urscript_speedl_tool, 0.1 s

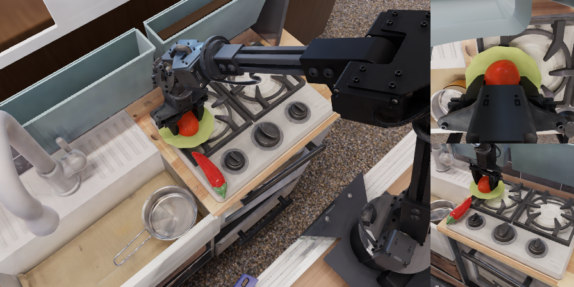R -51 507 299, -1 100 1, 80 0 60, 41. Camera 550, 0 89 45, 100 -1 0

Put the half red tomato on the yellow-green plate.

speedl(in_tool([0.000, 0.000, 0.000, 0.00, 0.00, 0.00]), a=5)
rq_move(9)
